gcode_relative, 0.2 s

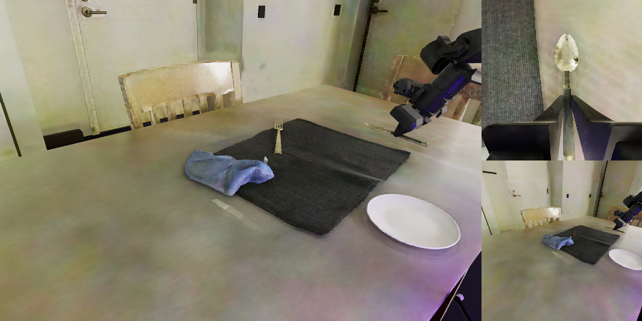R 488 -270 34, 46 1 -89, 1 -100 -1, 9. Camera 194 512 331, 66 -58 -47, -64 -77 3

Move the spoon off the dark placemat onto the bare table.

G91 G1 X-0.9 Y-2.8 Z-4.0 A0.0 B0.0 C0.0 S0.0
